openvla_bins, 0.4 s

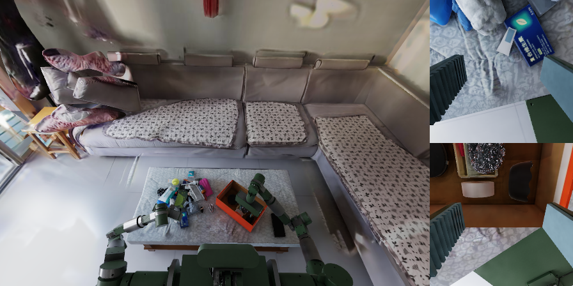R 191 417 1150, 0 66 75, 76 49 -42, 70. L -260 445 1139, -1 51 86, 95 27 -15, 68. Camera 1275, 2 -68 -73

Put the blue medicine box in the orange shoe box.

191 160 86 142 137 121 207 169 151 125 152 83 65 204
